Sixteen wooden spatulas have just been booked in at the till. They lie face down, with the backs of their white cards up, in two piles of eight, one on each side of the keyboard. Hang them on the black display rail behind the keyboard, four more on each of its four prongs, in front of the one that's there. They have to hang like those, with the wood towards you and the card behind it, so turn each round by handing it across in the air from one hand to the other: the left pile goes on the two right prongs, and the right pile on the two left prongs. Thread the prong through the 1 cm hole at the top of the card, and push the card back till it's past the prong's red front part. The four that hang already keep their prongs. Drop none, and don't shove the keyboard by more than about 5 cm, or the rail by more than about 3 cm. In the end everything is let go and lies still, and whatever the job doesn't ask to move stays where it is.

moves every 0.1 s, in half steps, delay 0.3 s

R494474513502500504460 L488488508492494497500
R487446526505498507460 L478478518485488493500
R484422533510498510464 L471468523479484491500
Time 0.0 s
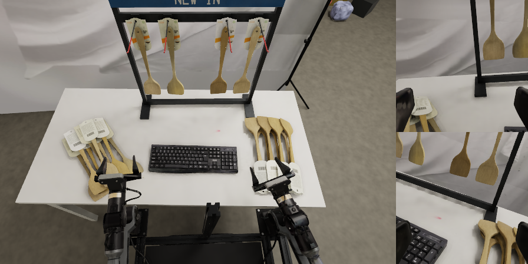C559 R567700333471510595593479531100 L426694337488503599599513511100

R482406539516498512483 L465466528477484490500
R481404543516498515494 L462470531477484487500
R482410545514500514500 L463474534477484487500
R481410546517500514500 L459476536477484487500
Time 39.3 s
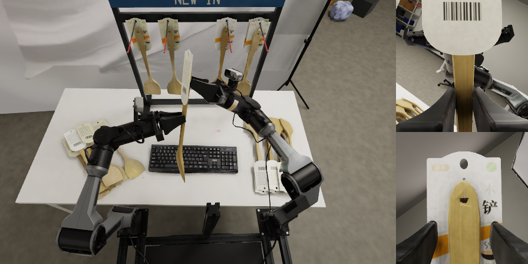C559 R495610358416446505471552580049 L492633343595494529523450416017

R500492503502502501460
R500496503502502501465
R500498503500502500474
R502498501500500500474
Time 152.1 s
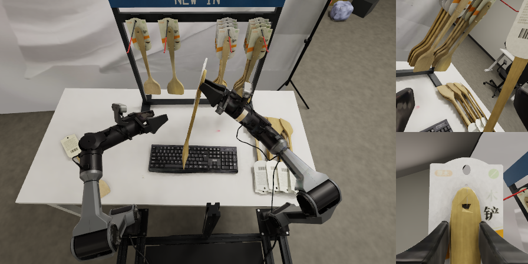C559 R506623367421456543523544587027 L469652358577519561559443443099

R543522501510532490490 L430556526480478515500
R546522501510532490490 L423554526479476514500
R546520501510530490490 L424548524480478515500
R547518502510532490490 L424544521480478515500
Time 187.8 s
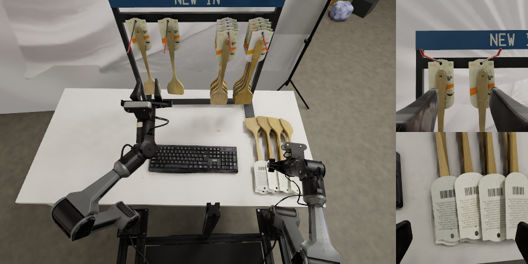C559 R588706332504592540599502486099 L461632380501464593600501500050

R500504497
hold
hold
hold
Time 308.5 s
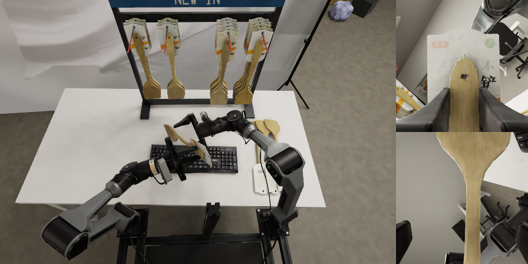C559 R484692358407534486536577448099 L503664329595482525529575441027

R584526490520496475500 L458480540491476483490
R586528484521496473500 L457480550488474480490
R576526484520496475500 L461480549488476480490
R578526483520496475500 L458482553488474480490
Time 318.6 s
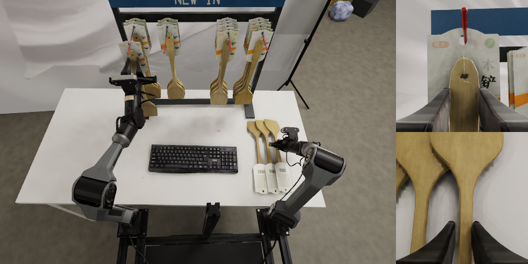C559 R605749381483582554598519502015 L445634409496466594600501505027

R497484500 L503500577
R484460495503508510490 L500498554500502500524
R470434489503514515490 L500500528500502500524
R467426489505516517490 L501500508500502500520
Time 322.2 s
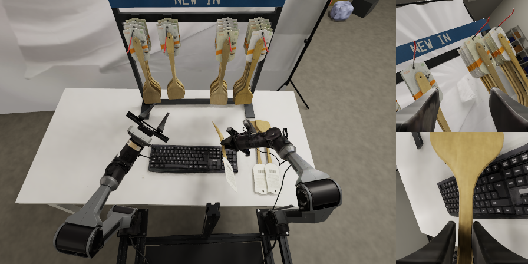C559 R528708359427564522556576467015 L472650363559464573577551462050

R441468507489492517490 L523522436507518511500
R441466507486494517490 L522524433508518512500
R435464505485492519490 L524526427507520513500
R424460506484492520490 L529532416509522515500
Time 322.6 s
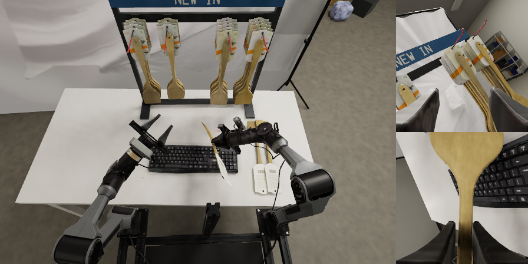C559 R518705359421560513552577464015 L476654352568466565569559458050

R442466502489494517490 L521524435507516511500
R440466501486494517490 L523526436507518511500
R435462502485494519490 L525530430507520513500
R429458502484494520490 L527532424507522513500
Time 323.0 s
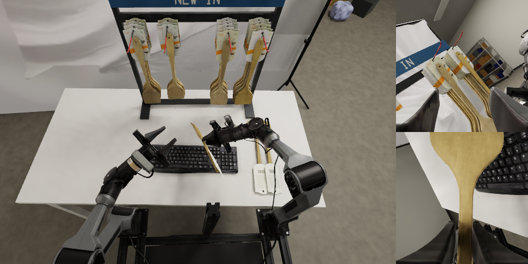C559 R507701359416554504547578458015 L480657341577469556559566454050

R443464501486494517490 L522526441505518509500
R450468501490494515490 L522520459504516508500
R456472501492494514490 L522518472502516507500
R458474502493494512490 L523516477502516507500
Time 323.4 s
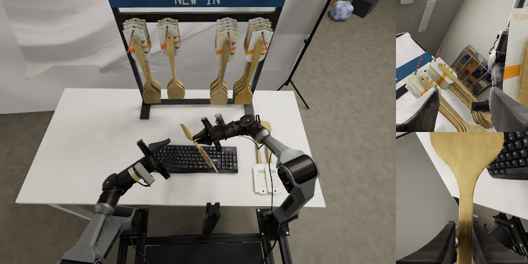C559 R497698358412547496543577453015 L483661331584473546549573453050

R463474501494494511490 L522514482502514504500
R470476502497496510490 L518510487502512504500
R475478503497496510490 L514508488500510503500
R478478503498498509490 L513506490500508503500
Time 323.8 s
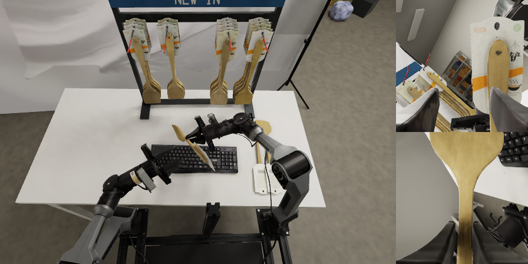C559 R491696358410542491540576450015 L486663327588476540543577452050

R479478504498498509490 L513504490502510501500
R479478504498498509490 L513504490502508501500
R479478504498498509490 L512504492502508501500
R485480503499498507490 L509502492502506501500
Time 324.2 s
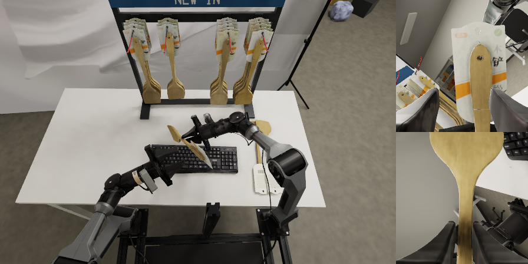C559 R487695358409539488539576448015 L489665325591478535538578450050

R492482504 L505500497
R495482503 L504498495
R496482505 L502498497
R496482505
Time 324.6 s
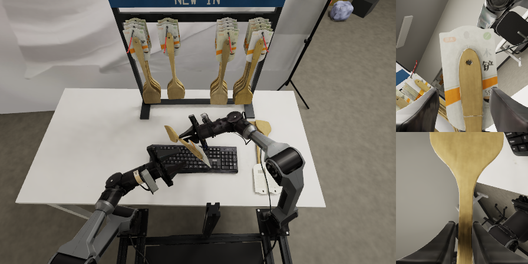C559 R485695358408537486538576447015 L490665324592479533536579450050

R496484505
R498486503
R499492502
R500496500
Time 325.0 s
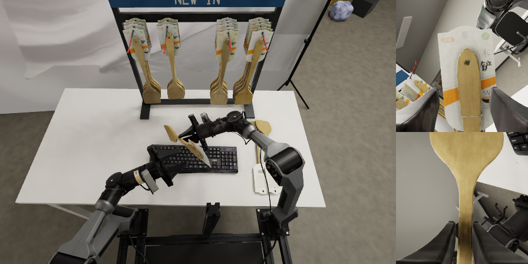C559 R484694358408536486538576447015 L490665324592479532535579450050

hold
hold
L520492501501504493500
L536488503499508489500
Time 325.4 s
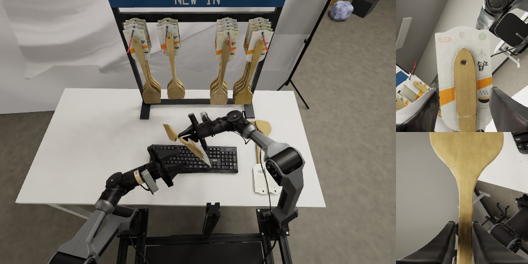C559 R484693358407535486537577447015 L490665324593479532535579450050

L539486508500506487500
L531488519499500492500
L524494521499498494500
L519496521
L516498518
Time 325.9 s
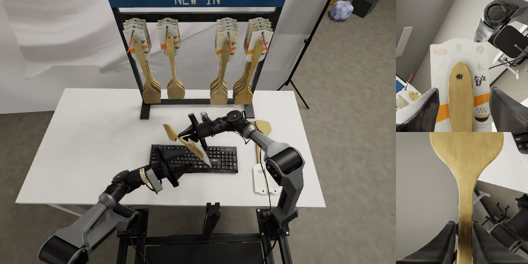C559 R484693358407535486537577447015 L496663323593474525536577448050

L515498517
L510500516
L510502516
L510502516
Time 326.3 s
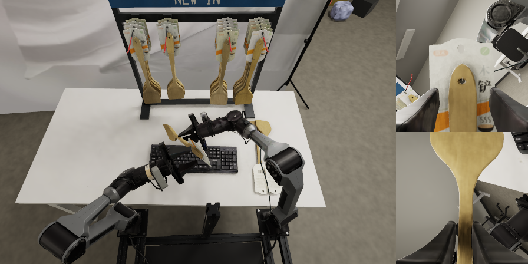C559 R484693358407535486537577448015 L500662325593472524537577448050

L509502515
L504500511
L501500508
L499502507
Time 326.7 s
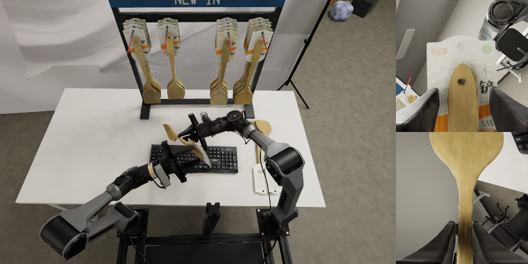C559 R484693358407535486537577448015 L502662326593472525537577448050

L499502507
L499502507
L498502506
L499502504500498500460
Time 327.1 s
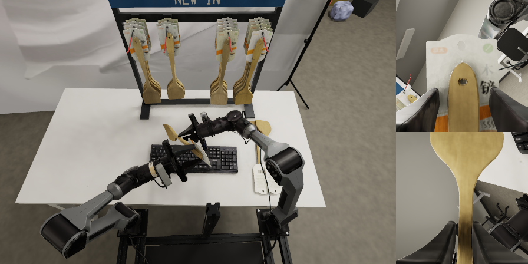C559 R484693358407535486537577448015 L502662327593472525537577448050

L499500502500500500460
L499500502500500500465
L499500502498500499474
L500500500498500499474
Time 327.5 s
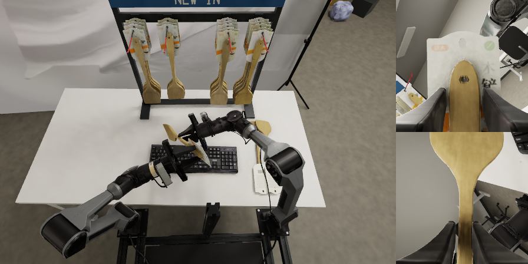C559 R484693358407535486537577448015 L502663327593472526537577448031

L500500500500500500474
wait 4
R502500501500500500540
R500500500500500500540
R500500500500500500540
R500502500500500500540
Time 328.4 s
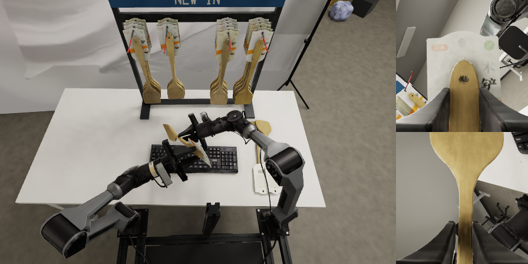C559 R484693358407535486536577448019 L502663327593473526538577448027

R500502500500500500540 L500496497
R500502500500500500528
R500502500500500500512
hold
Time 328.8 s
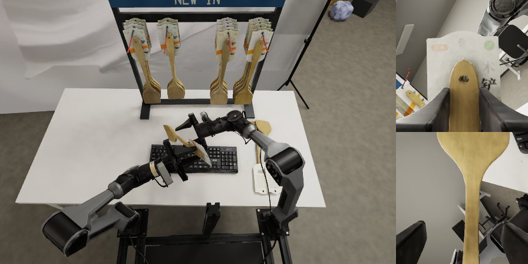C559 R484692358407534486536577448071 L503664328593474527537576447027

hold
hold
hold
R510504503500500497500
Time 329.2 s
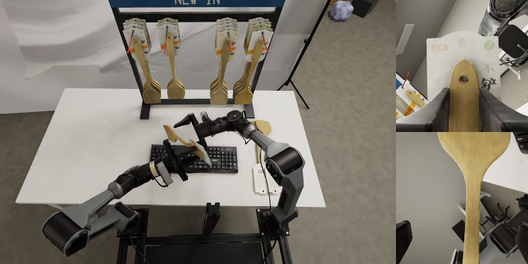C559 R484692358407534486536577448099 L503664328593474527537576446027

R521506506502500494500
R547514502510498485500 L487490513496494492490
R572522499516498477500 L476482527493486487490
R581528495518496474500 L469478536490482484490
R584532490521496471500 L470478548488478480490
R585534486522496469500 L471478559486474479490
R579532484521496471500 L474482558487474482490
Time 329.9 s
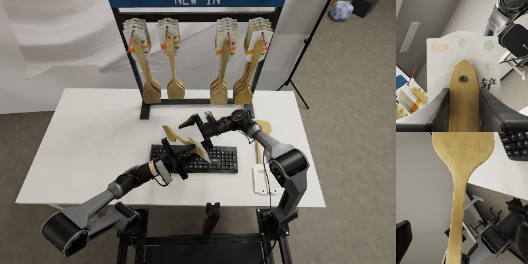C559 R491694358410541488542577452099 L501662330590470531542573447027

R581530485521496471500 L479484562487476482490
R585532486521496471500 L480480563487476482490
R581530488521496471500 L483478560488478480490
R584528488519496469500 L480474561488478480490
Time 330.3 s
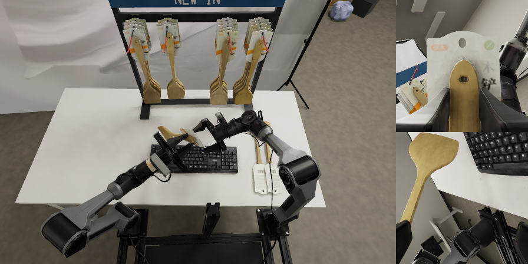C559 R504698355417555491554575462099 L496657339581462545558564449027

R588528486521496468500 L479474562488476480490
R585526486519498469500 L481476559489478481490
R587526487519498469500 L483476560489478481490
R590526487519498467500 L481474562488476480490
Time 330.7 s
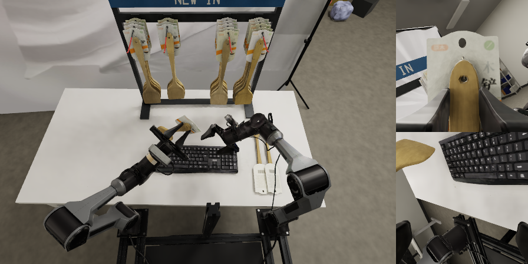C559 R515701353425566495564571470099 L493653347571458556569555453027

R587524490518498468500 L484474559489478481490
R590520490518498468500 L483472560488476480490
R593518489519498467500 L483472560488476480490
R589518491518498468500 L485474557488478483490
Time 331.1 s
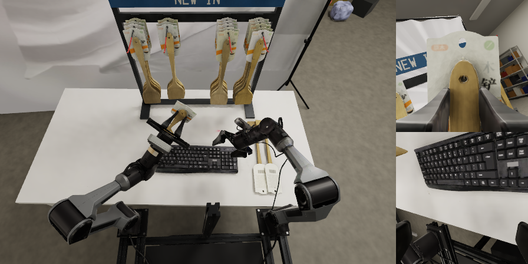C559 R528704350436577501575562478099 L489649357558454568581543460027

R591516491518498468500 L485472557487478482490
R594514491519498467500 L485472557487478482490
R589512491518498468500 L486474553488478483490
R591508491518498468500 L485474552488478483490
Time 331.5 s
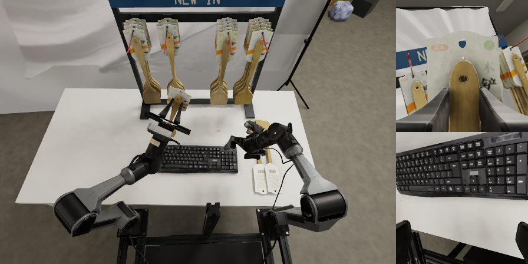C559 R543706348451587510586550486099 L485642368540453579591529471027

R594506491517496465500 L483474553487476482490
R589504491516496467500 L484476549488478483490
R590502490515496466500 L483478550488478483490
R594502488516496464500 L482480552488478483490
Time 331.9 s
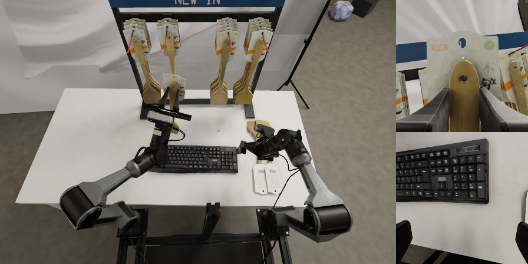C559 R557707345465592518593537492099 L482637376523455586597517482027

R588500489515498466500 L483482548488478486490
R591496485515498466500 L489488540492484491490
R590492487515498466500 L492496532495490496490
R584490488513496467500 L496500527498492499490
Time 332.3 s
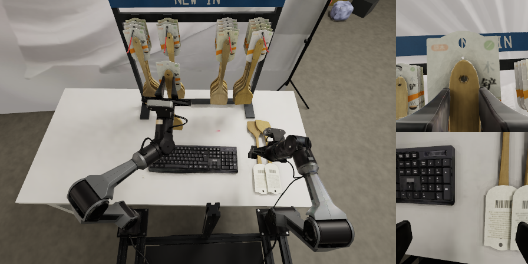C559 R570707343480595524598521497099 L478632385506459591600505495027

R559494493509498476500 L499500520
R551492494507498478500 L499502517
R545492495508500481500 L496500515
R545490495508500481500 L496500515
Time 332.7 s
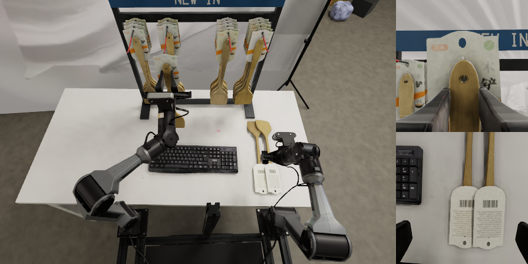C559 R582706340495595531600506500099 L477631389499462593600501501027

R542490495508500483500 L499500514503498502490
R537492499507500485500 L501500511
R533492501506500487500 L503500510
R530492501506502489500 L501496508503498502490
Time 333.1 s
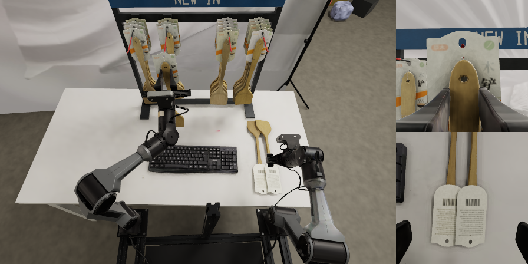C559 R588705338502594533600497501099 L476632391498463593600500503027

R529492502506502489500 L501494508
R527492501506502489500 L501496508
R524494501506500489500 L501498508
R520496503505500491500 L502498507
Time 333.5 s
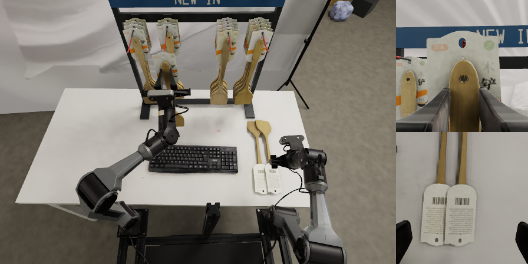C559 R591704336506593535600493502099 L475632392497463593600500503027

R515496507503502492500 L502496504
R514496508505502494500 L502496504
R513496510504502495500 L502498504
R511496509505502497500 L502498504
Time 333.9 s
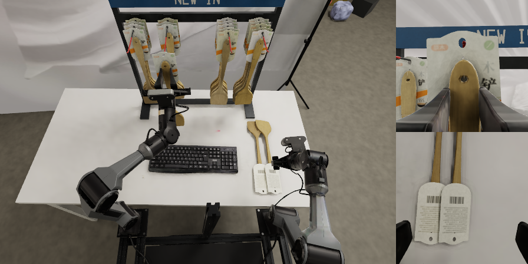C559 R593703335508593536599490502099 L475632392497463593600500504027

R509496507 L503498502
R506498505
R503500502
hold
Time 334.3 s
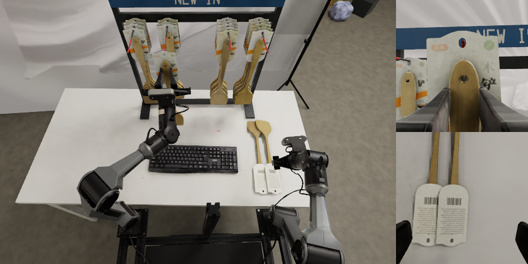C559 R594703336510592537599489502099 L475632393497462593600502504027

hold
hold
R502514527502500507460 L499500502
R500528554506500512460 L498500506500498500490
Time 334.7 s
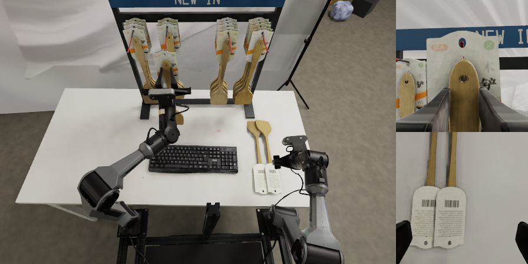C559 R595703337511592538599488501099 L476632393497462592600502504027

R501536572508500516460 L498500506
R495546580508500519477 L498502506
R495546580508500519490 L499502504
R496548579508500519500 L499500504
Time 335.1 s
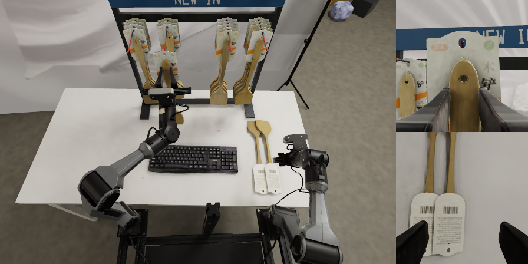C559 R596704341509591540599490501060 L476632393497462592600502504027

R497552577507500521500 L501500506500498500490
R497552577509500520500 L501500506
R496552576508500519500 L501500506
R496556573508500519500 L499502504
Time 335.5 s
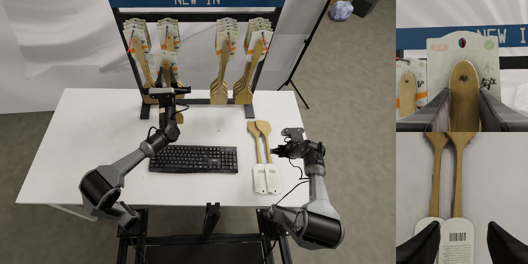C559 R596713354500590543600500500044 L475632394496462592600502505027

R495558570508500519500 L496502505
R497558572509500517500 L499502504
R496562563509500515500 L498502506500498500490
R495568557507500513500 L499502507
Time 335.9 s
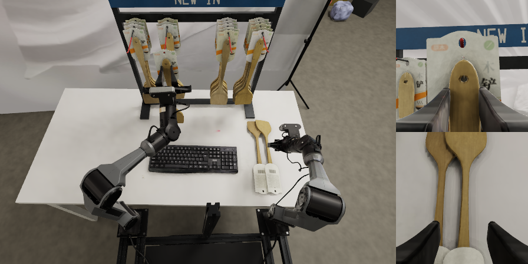C559 R595721364492588546600509501044 L476632395496462592600502505027

R496568553507500511500 L499502507499498502490
R497546536504502508500 L499502504
R495542522503502505500 L501502506
R493542515 L499504507499498502490
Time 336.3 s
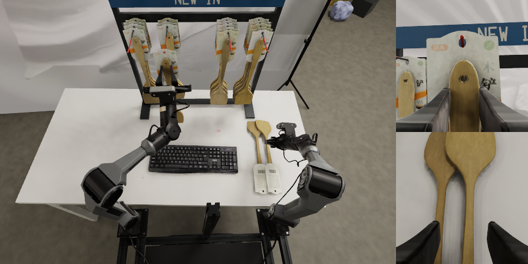C559 R594733374484585549598518502044 L475633396495462592600502506027

R491546511 L498506509
R491544508 L499504507
R489536507 L499504507
R489524504 L500502503
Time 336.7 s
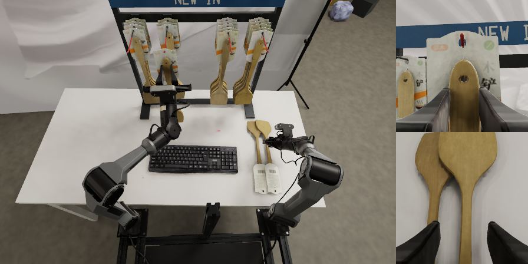C559 R595740378483584552598520501044 L475633397495462592600502507027

R489522501 L501500506500498500490
R489522501 L501500508
R487524500 L501500511
R487524500 L498500512500496500490
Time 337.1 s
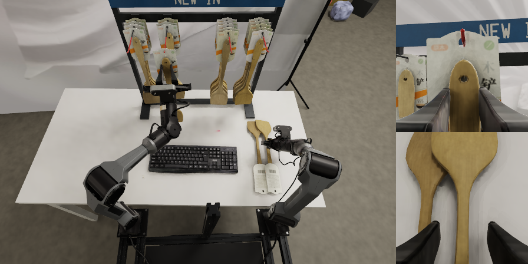C559 R595745379483584552598520500044 L475633398494462592600502507027

R488524498 L498500512
R488520498 L499500507
R490514500 L498500503
R490508500
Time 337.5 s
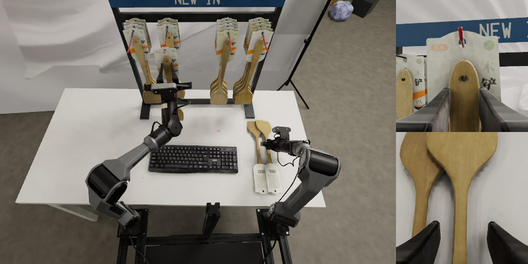C559 R595748379484584552598519500044 L476633400493462592600502508027

R490506500
R490506500
R490506500
R490504500
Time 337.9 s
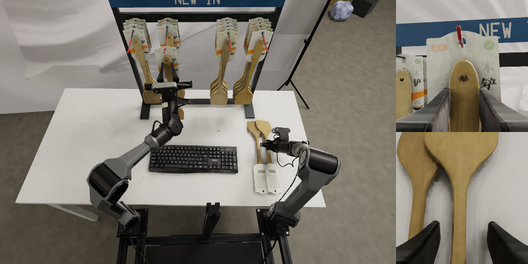C559 R595749379484584552598519500044 L476633401493462592600502508027

R493502499
R494500501
R496500499
hold
hold
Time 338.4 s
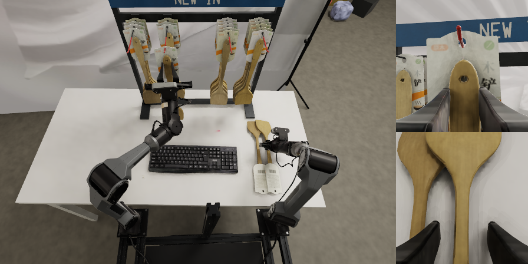C559 R594750379483584552598520500044 L476633401493462592600502509027

R497500500500498503460 L499500530501504498490
R497500500500498503460 L498498560503506500490
R500500500502500501471 L501500570503510500490
R502500501500500500486 L505502578502512501490
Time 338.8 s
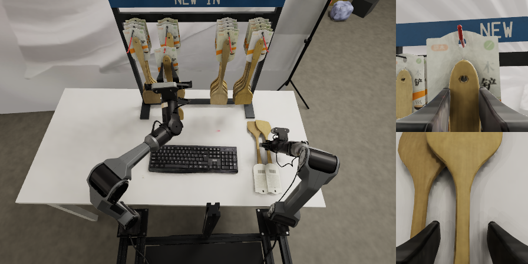C559 R594750379483584552598520500044 L476633401493462592600502509027

R502498501500500500486 L505502581503514500490
R503498500500500500486 L504500575503512500490
R502492501 L504502575500510500490
R500486503502500501490 L505500581500508500490
